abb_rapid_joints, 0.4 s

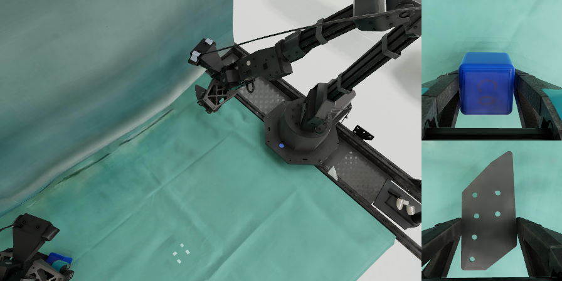R joints -57 -16 63 -37 17 53, 252 -343 72, 50 12 -86, 24 -97 0, 47. L joints 31 -4 53 -2 26 3, 150 219 44, 13 -23 -96, -86 -50 0, 39. Camera -112 -27 724, 34 -30 -89, -67 -74 -1
T_ROB_R: MoveAbsJ [-57.2,-16.2,63.2,-37.5,16.6,53.0], vmax, fine, tool0;
T_ROB_R: g_MoveTo 46.8;
T_ROB_L: MoveAbsJ [30.7,-3.9,52.7,-1.7,26.0,2.8], vmax, fine, tool0;
T_ROB_L: g_MoveTo 39.3;

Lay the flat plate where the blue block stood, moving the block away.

T_ROB_R: MoveAbsJ [-42.8,-7.6,55.0,-12.8,10.7,16.9], vmax, fine, tool0;
T_ROB_R: g_MoveTo 33.8;
T_ROB_L: MoveAbsJ [30.6,-2.4,54.0,-2.4,23.5,3.7], vmax, fine, tool0;
T_ROB_L: g_MoveTo 28.6;
